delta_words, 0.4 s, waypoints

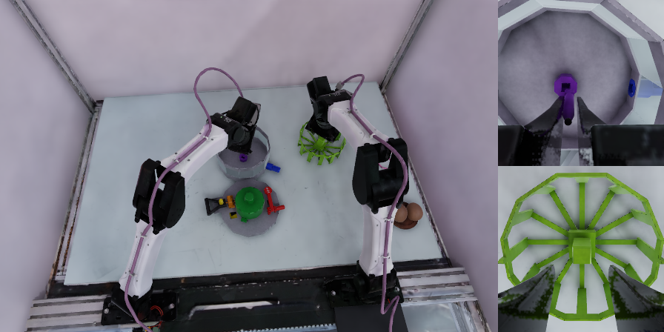R 235 843 594, 29 86 41, 81 0 -59, 49. L -28 856 548, 19 86 47, 94 -2 -34, 9. Camera 923, -1 87 49, 100 1 0

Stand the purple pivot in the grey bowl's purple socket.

R tipaway 0 open 1 L down 4 away 2 tipaway 1 ccw 1 close 9
